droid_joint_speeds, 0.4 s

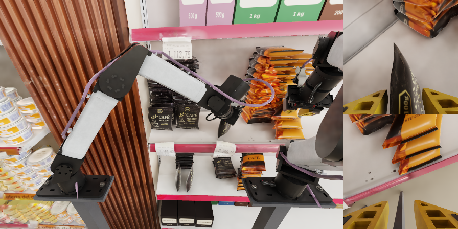R joints -30 45 46 -62 -5 -8, 176 -393 548, 47 -17 -86, -35 -94 0, 26. L joints -71 129 96 -8 -33 -10, 277 -215 482, 72 -42 -55, -61 -76 -22, 34. Camera -271 -15 801, 86 6 -50, 5 -100 -4

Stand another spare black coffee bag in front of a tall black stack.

[0.00, 0.00, 0.00, 0.00, 0.00, 0.00, 0.73, 0.00, -0.01, -0.01, 0.00, 0.00, 0.00, 0.65]
